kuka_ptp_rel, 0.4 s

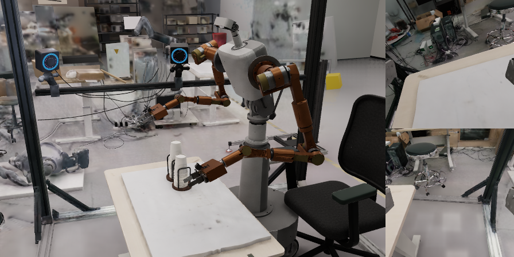R joints 94 -89 -67 -116 24 31 -7, 426 -437 233, 93 4 -38, 2 -100 -4, 84. L joints 84 96 -88 -116 31 32 -14, 430 460 242, 93 0 -36, -11 -95 -29, 84. Camera 874 1743 976, -32 -88 -34, -94 34 0

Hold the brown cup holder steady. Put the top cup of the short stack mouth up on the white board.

R: PTP_REL {A1 3.27, A2 -0.10, A3 -2.49, A4 -2.54, A5 -1.28, A6 12.04, A7 -1.04}
L: PTP_REL {A1 7.76, A2 1.72, A3 -3.00, A4 0.20, A5 -10.52, A6 -15.96, A7 -13.87}
